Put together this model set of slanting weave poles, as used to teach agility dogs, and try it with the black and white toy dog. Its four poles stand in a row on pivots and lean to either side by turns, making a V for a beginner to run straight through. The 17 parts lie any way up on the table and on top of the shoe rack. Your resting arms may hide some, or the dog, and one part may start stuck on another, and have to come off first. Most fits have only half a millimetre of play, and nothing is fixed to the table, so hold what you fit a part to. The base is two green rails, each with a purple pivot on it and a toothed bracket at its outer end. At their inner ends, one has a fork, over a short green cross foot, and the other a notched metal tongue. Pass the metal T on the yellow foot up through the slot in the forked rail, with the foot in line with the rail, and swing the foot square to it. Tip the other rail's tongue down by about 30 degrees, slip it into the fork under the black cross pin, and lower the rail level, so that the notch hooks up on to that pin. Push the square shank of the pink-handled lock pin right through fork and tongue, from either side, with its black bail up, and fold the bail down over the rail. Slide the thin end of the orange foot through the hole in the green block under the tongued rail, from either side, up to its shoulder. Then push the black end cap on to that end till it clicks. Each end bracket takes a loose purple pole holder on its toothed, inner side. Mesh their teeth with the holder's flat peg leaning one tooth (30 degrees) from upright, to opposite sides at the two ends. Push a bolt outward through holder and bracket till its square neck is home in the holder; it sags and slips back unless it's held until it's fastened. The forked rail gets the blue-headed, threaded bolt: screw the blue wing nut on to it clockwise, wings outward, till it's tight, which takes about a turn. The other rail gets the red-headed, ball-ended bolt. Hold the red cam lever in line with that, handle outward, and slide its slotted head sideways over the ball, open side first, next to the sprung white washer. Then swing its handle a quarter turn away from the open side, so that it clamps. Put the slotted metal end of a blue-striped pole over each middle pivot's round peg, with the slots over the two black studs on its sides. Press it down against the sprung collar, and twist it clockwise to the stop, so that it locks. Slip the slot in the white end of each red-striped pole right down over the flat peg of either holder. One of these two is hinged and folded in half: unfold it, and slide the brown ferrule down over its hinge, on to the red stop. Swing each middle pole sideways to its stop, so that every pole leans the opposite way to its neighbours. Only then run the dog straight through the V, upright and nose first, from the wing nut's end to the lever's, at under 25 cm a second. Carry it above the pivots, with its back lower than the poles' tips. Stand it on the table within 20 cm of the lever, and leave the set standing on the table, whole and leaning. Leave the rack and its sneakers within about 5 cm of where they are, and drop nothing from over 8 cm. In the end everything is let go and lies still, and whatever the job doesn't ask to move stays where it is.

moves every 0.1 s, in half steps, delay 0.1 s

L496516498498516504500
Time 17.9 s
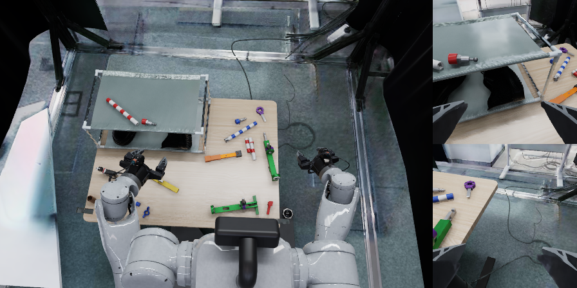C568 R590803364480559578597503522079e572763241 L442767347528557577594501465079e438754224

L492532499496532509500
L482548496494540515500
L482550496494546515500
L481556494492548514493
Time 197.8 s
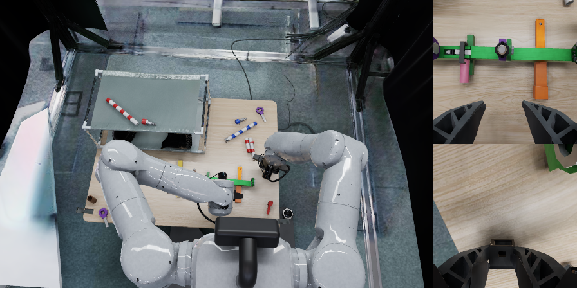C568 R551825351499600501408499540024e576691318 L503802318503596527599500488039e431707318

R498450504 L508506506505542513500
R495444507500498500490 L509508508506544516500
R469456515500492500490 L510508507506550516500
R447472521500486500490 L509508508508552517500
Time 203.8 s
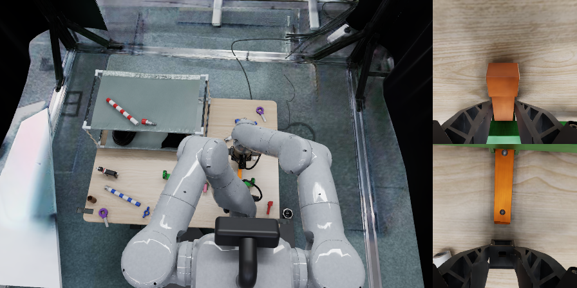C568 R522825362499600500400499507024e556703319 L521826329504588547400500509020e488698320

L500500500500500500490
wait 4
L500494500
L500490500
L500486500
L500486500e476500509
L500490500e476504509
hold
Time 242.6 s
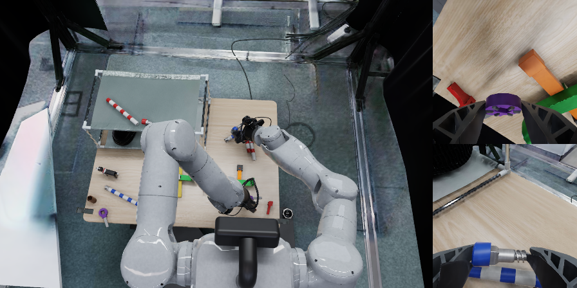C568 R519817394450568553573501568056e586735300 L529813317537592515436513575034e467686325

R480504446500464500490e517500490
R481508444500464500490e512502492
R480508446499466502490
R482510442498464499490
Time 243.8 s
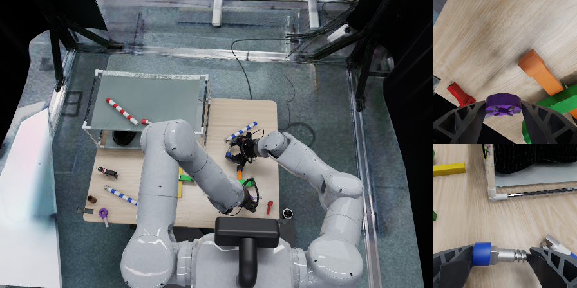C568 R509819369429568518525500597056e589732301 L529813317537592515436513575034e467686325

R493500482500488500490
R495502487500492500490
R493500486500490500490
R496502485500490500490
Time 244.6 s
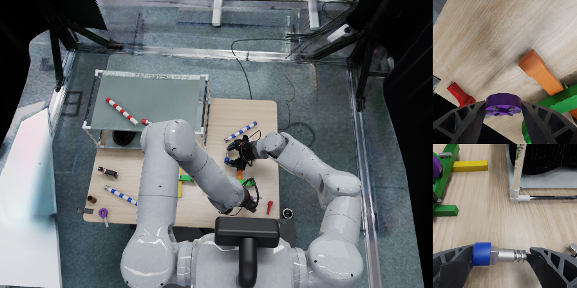C568 R507820364427568510513500599056e588732302 L529813317537592515436513575034e467686325

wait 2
R501510498
R501518498
R502522496
R500522496498498499490
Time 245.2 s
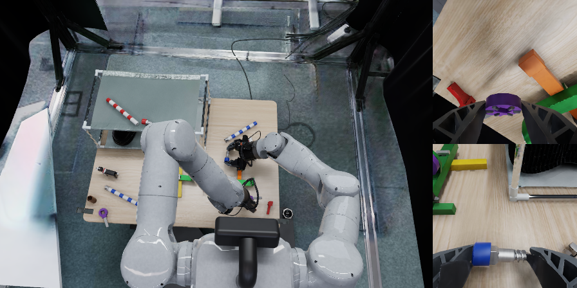C568 R507822364427568510513500599056e586732302 L529813317537592515436513575034e467686325

R499520497
R499514497
R502514496
R502516496
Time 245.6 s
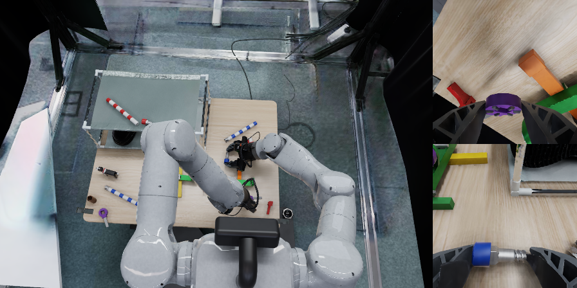C568 R507824364427568509512500599056e584734302 L529813317537592515436513575034e467686325

R502514496
R500508496
R499504497
R499502497
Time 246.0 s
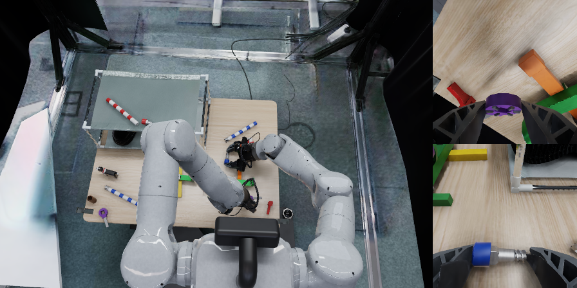C568 R507826364427568509512500599056e583734302 L529813317537592515436513575034e467686325

R502502496
R502502496
R502504496
R501504498
R501504498
R502502496
R502502496
R502502496
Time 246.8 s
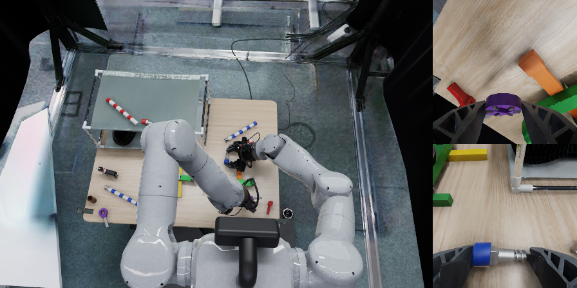C568 R507826364427568509512500599056e583734302 L529813317537592515436513575034e467686325

R501504498
R501504498
R501502498
R502502496
R502502496
R502502496498500499516
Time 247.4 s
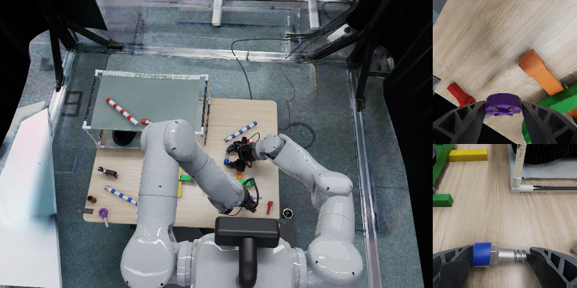C568 R507826364427568509512500599056e583734302 L529813317537592515436513575034e467686325

R501504498498500499516
R501504498498502499512
hold
hold
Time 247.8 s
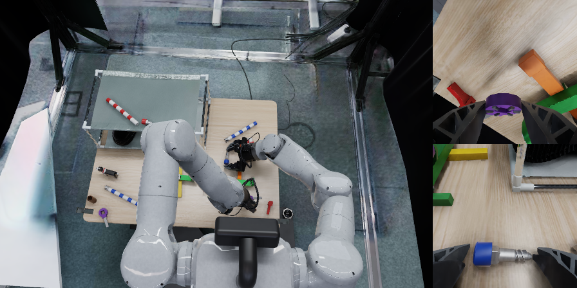C568 R507826364428569508512501599071e583734302 L529813317537592515436513575034e467686325

hold
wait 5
R513488499
R525476498
R535464500500504500500
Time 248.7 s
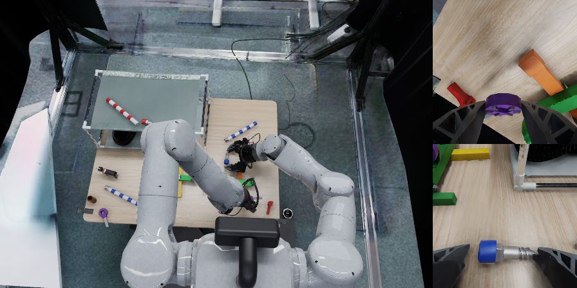C568 R510825363428569508513502599071e586733301 L529813317537592515436513575034e467686325

R535458500498508499500
R522464499492522494500
R509472500487534490500
R492476492481542488500
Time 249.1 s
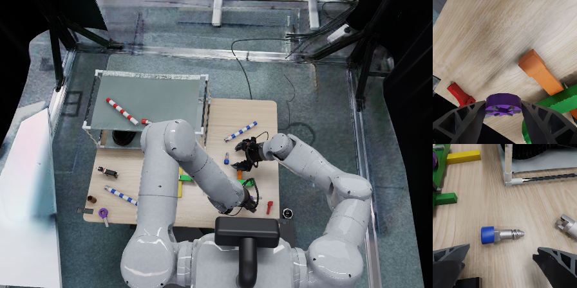C568 R515819363433573515529507596071e595731298 L529813317537592515436513575034e467686325

R487484490480550487500
R481484488479552489490e501532472
R480486485477552488490e486544472
R479486489477554488488
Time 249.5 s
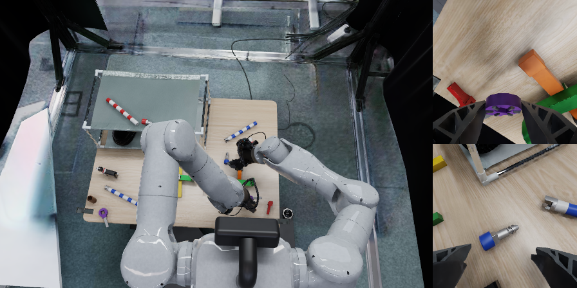C568 R515817362451583526565515575062e596735293 L529813317537592515436513575034e467686325

R475486487477552488493
R475486487478548490491
R477488488480546491494
R478490490482544492492e445526500
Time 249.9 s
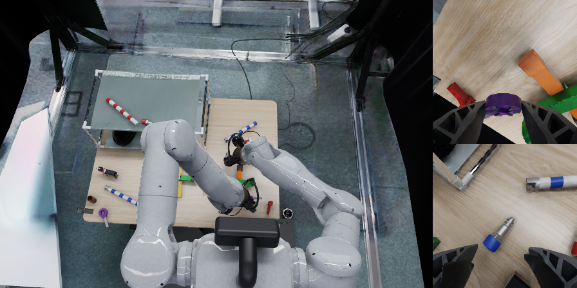C568 R513815360471592527589515543051e587744290 L529813317537592515436513575034e467686325

R476490490481542494495e452510514
R488490497483540488493
R485488500485540489495
R486490498486536492500
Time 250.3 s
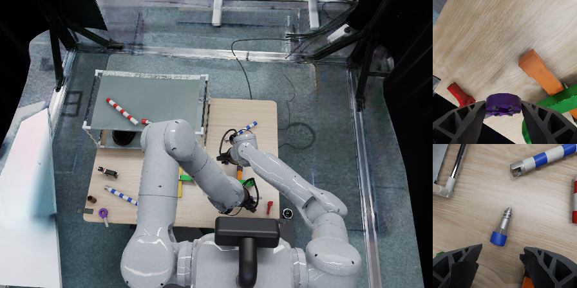C568 R510813358486597521599512513043e577747292 L529813317537592515436513575034e467686325

R487492494485534494500e466486529
R491492496488532493500e475478533
R496490505491526490500
R492494503495514496500
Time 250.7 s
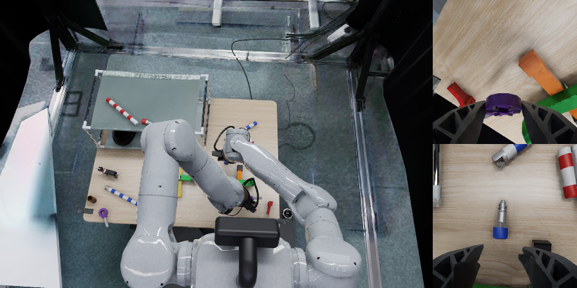C568 R509812356495599514599506489042e571746295 L529813317537592515436513575034e467686325

R494496504
R498498504
R500498504
R498498504
R498498504
R498498504
R498498504
R498498504
R498498504
R501498503
hold
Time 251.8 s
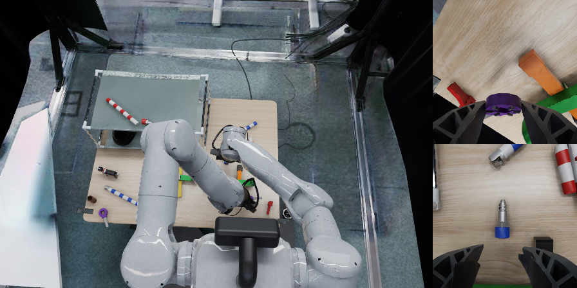C568 R508812356496599513599506487042e567745296 L529813317537592515436513575034e467686325

hold
R498520505500498496500
R496538509500496491500
R495540507500496491500
R498532505501498494500
R500526504e492486514
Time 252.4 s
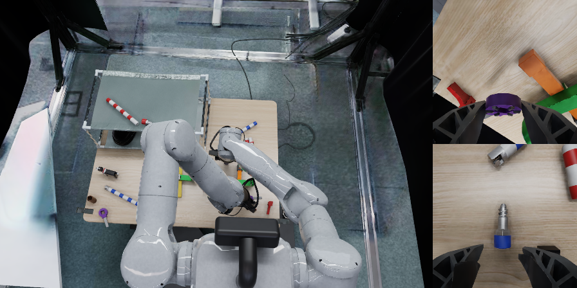C568 R507818358500599514599501488042e564744298 L529813317537592515436513575034e467686325

R499522502e495486515
R505516504500498496500
R505516502
R499516502
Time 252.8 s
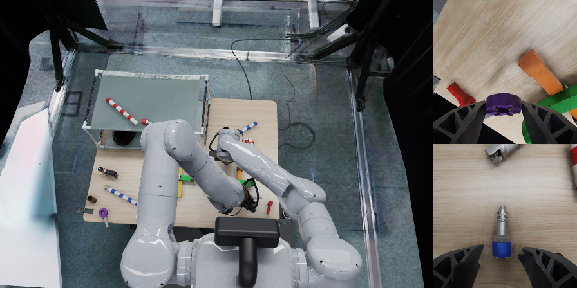C568 R507822359502599513599500489042e563743299 L529813317537592515436513575034e467686325

R499516502
R500516500
R500510500
hold
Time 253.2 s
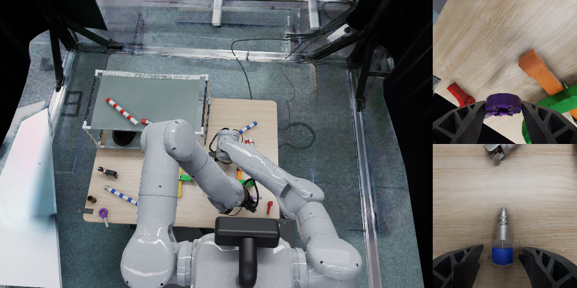C568 R507825359502599513599500489042e562743299 L529813317537592515436513575034e467686325

hold
hold
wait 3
R500500500500500500466
R500500500500500500466
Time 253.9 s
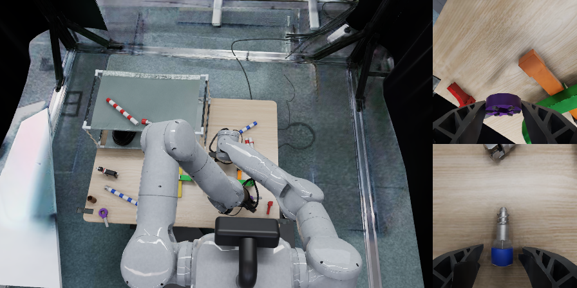C568 R507825359502599513599500489030e562743299 L529813317537592515436513575034e467686325

R500500500500500500479
R500500500500500500489
R500500500500500500489
R500500500500500500489
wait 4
R500482500 L469494495
R500464500 L441490490
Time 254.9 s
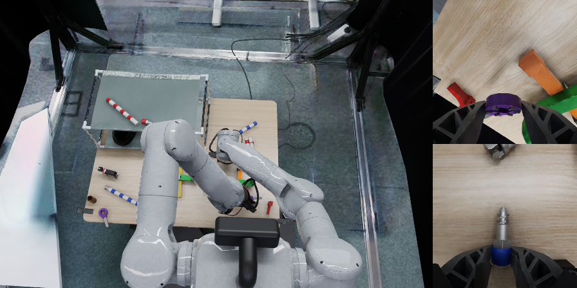C568 R507824359502599513599499489020e562743299 L528812317537592515436513576034e465684325

R499450502 L415488485
R502446501 L409486484
R505444485504492506490 L401486483
R505442469505482513490 L399486482
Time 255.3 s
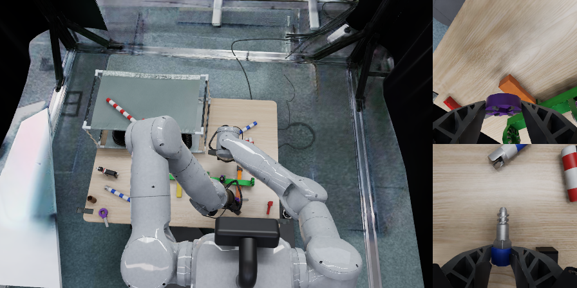C568 R507813358500599514600501492020e568742299 L511810314537591515436513576034e455679324

R492456457508464521490e592490490 L391484481e432470486
R475464457511452529490e593482488 L384482480e428468480
R475468458514448528490 L391484481
R473468462516450529490 L397486481
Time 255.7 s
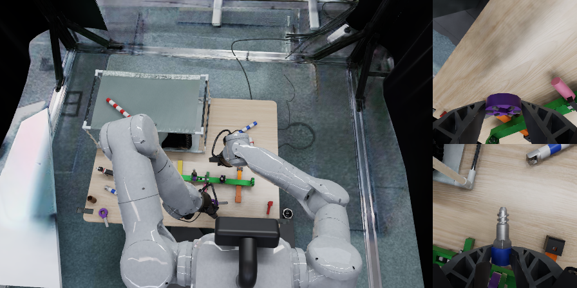C568 R502805350477595518595519523020e583740297 L490806310537592515436513576034e444673321

R471474457513448530490 L404486484
R472474453511448529490e558470493 L406486485
R474474456512450527490e553460504 L410486487
R476470461515450526490 L412486486
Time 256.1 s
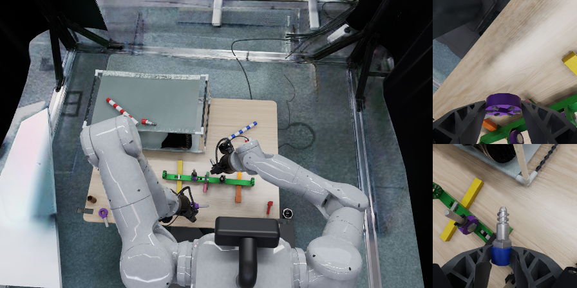C568 R495799341449585513573534559020e593736294 L472803307537591515436514576034e436667317

R477472464511452524490 L416488487
R478476466511456524490 L421488487
R477478473512460523490 L432490492
R478482471510462522490e506466522 L441492494
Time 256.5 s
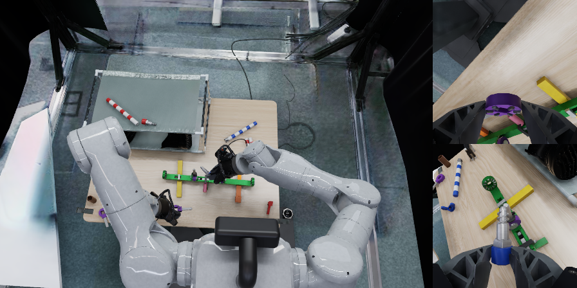C568 R489793333432573500542539582020e598730296 L458801304537592515436514576034e432664313

R467492466509466519490e493480521 L466496498
R463506460509468515490 L485500500
R453522453504480511490
R453536458502492505490
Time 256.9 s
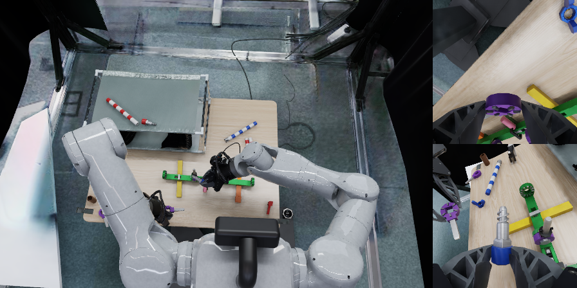C568 R481793326425565488519538591020e596729299 L454800304537592515436513575034e431663312

R460538461
R466532463
R482518481
R493506491
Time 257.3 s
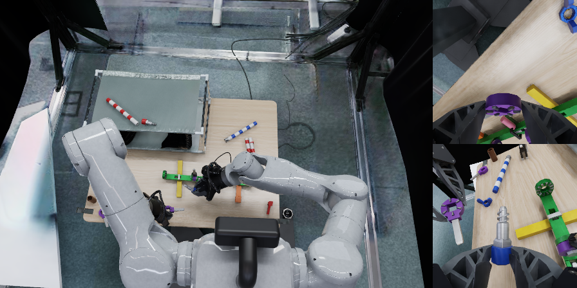C568 R474799320424564487517538591020e592732299 L453800304537592515436513575034e430663312

hold
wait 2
L502492510494488489490
L504484517489476476490
L500478530490468467490
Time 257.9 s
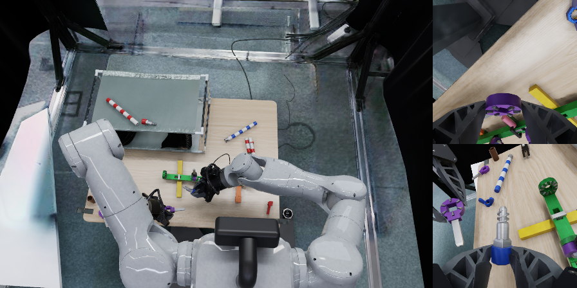C568 R474799320424564487517538591020e591733299 L454799305544589514431523569034e426663309

L500478530489466465490
L500476535486464463490
L500474535485462461490
L499474537487462459490
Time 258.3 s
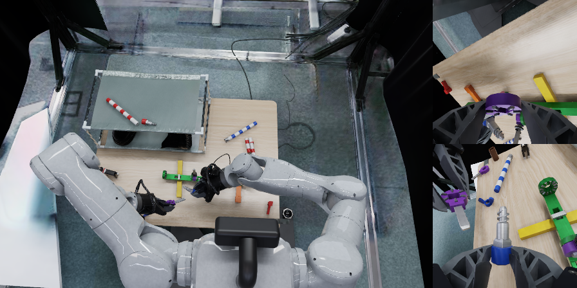C568 R474799320424564487517538591020e591733299 L456794310562576519426549547034e413665300

L501474533486462461490
L502476531486466463490e459530465
L502476529487468464490
L502480529487468466490
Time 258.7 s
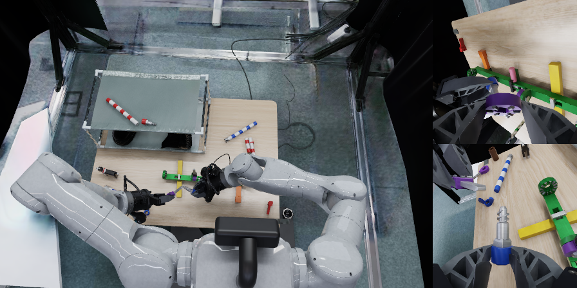C568 R474799320424564487517538591020e591733299 L456788316575559529435572522034e403671292

L507482529487470466490
L522500540492476473490
L536518546494482480490
L541524542496492489490e493550506
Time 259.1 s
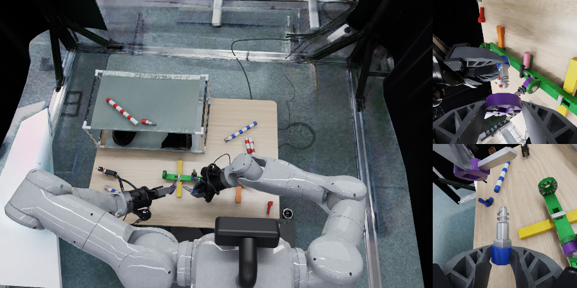C568 R474799320424564487517538591020e591733299 L460789323579547539447585505034e398679287

L535526535e505538519
L522516519
L510504507
hold
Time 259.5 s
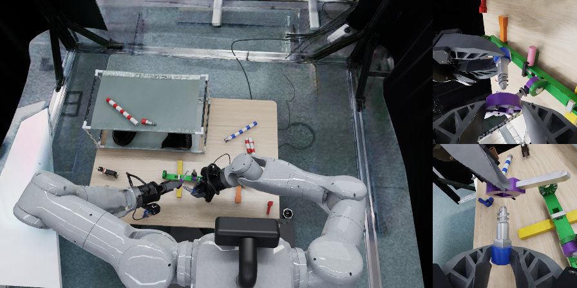C568 R474799320424564487517538591021e591733299 L464792327580546539448586504034e397685288

L501498503
L501498503
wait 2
L504500500499496497490
L509504500498494495490
L511506496496494494490
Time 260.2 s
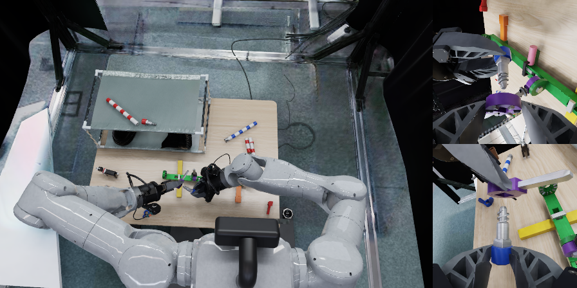C568 R474799320424564487517538591021e591733299 L465792327579545541450586503034e397686288

L508504497497496497490
L505500498
hold
hold
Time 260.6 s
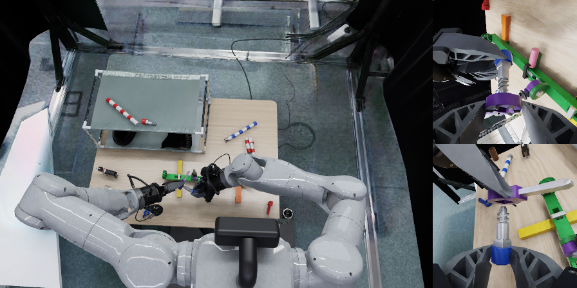C568 R474799320424564487517538591021e591733299 L465793327579545541451587501034e397687288

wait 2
L505502498
L508506497
L509504495
L508502497
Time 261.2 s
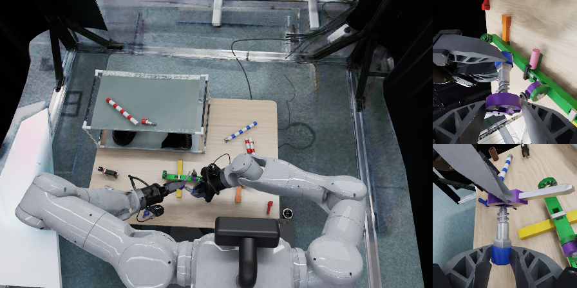C568 R474799320424564487517538591021e591733299 L466794327579545542451587501034e397688288

L505500498
L503500497
L502502496
L502504496
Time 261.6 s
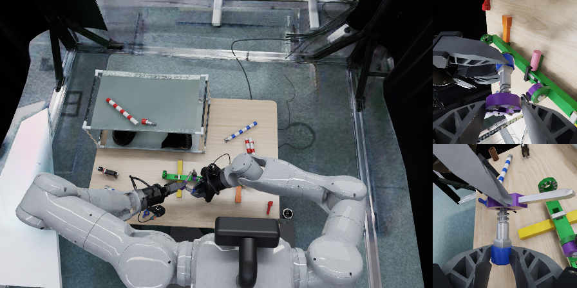C568 R474799320424564487517538591021e591733299 L467794326579544542451587501034e397688288

L501504498
L502502501
hold
L501500503
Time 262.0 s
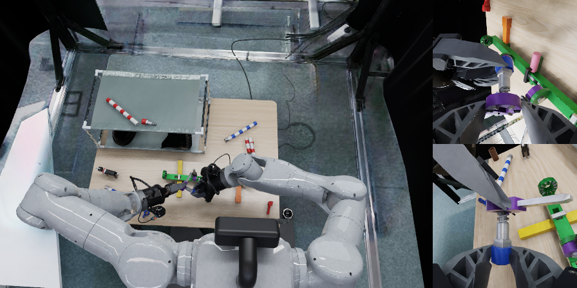C568 R474799320424564487517538591021e591733299 L468794326579544542451587500034e397689288

L502500501
hold
L501500498
L502502496
L502502496
L503504499
hold
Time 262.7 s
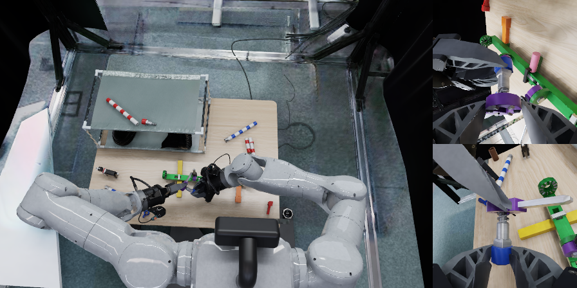C568 R474799320424564487517538591021e591733299 L468794326579544542451587500034e397689288

L502502501
L504502500
L505502498
L505502498
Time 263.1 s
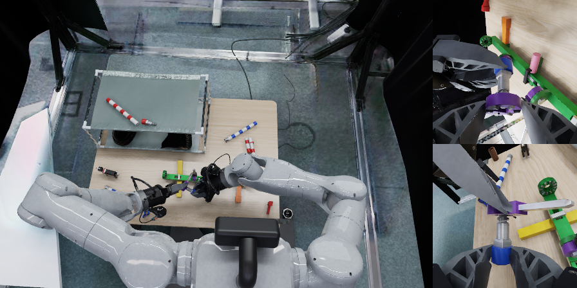C568 R474799320424564487517538591021e591733299 L468795326579545542451587501034e397689288

hold
hold
hold
hold
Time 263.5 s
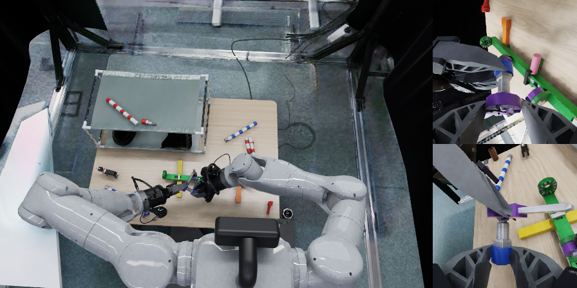C568 R474799320424564487517538591021e591733299 L469795326579544542451587501034e397690289

L505502498
L511506494499498502490
L517508492
L517508492
L516506494
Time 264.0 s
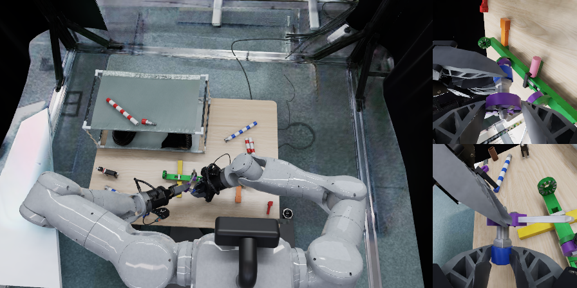C568 R475800320424564488517538591021e591733299 L471796325578545542450587500034e398691289

L513506495
L511504494
L511504496
L511504496
